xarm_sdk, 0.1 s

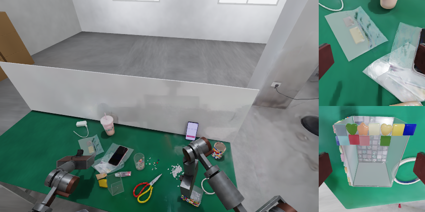R 374 -165 101, -7 -15 -99, 91 -42 0, 84. L 545 433 133, 74 2 -67, 3 -100 0, 84. Base. Camera 59 -2 950, 75 0 -66, 0 -100 0
right.set_servo_cartesian([373.6, -165.1, 101.2, -179.8, 9.8, 65.0])
right.set_gripper_position(850)
left.set_servo_cartesian([544.7, 432.6, 133.2, 180.0, -47.9, 1.7])
left.set_gripper_position(850)
base.move(0.0, 0.0, 0.0)

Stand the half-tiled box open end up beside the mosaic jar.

right.set_servo_cartesian([373.6, -165.5, 90.1, -179.9, 9.8, 64.5])
left.set_servo_cartesian([544.8, 432.5, 133.2, 180.0, -47.9, 1.7])
